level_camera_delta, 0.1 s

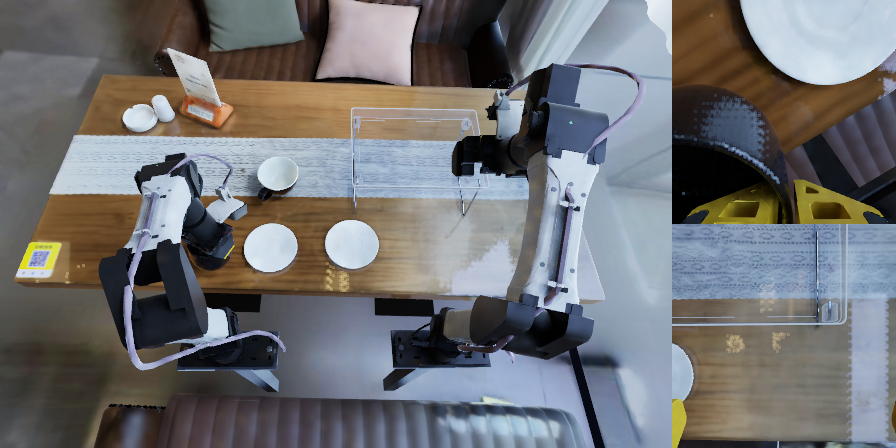R 295 563 428, 1 88 47, 100 -1 0, 94. L -230 771 343, 20 98 -8, 85 -21 -47, 6. Camera 873, 2 88 47, 100 -2 0

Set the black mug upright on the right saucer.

R500500500 L536472496503521506494
